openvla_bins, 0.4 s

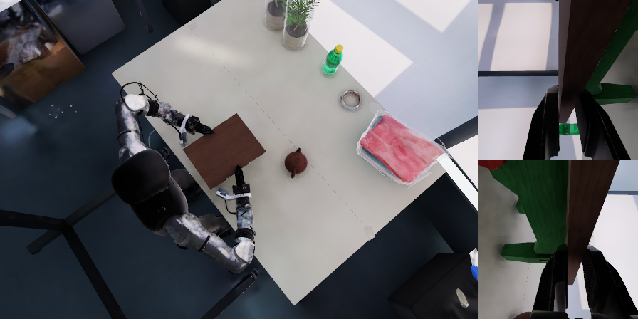R -1 33 1178, -13 -96 24, -3 -24 -97, 13. L -105 -97 1215, 91 38 -15, 4 27 96, 13. Camera 1257, -1 -26 -97

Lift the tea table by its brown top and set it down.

128 128 128 130 128 128 101 128 128 128 129 128 127 101
